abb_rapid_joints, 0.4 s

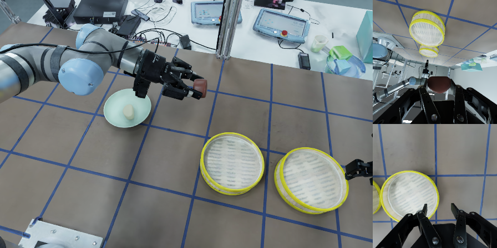R joints 59 -87 119 -124 -90 -31, 459 -491 124, 0 0 -100, 1 -100 0, 70. L joints -84 -100 -105 -76 22 272, 544 42 309, 2 -93 -36, 98 9 -17, 60. Camera 154 -10 785, 49 11 -87, 23 -97 1
T_ROB_R: MoveAbsJ [59.0,-87.2,119.4,-123.7,-89.8,-31.0], vmax, fine, tool0;
T_ROB_R: g_MoveTo 69.7;
T_ROB_L: MoveAbsJ [-84.4,-100.4,-105.3,-75.5,22.2,272.1], vmax, fine, tool0;
T_ROB_L: g_MoveTo 60.0;

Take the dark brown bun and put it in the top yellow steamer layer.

T_ROB_R: g_MoveTo 69.6;
T_ROB_L: MoveAbsJ [-86.5,-101.3,-105.7,-75.7,16.0,284.1], vmax, fine, tool0;
T_ROB_L: g_MoveTo 60.4;
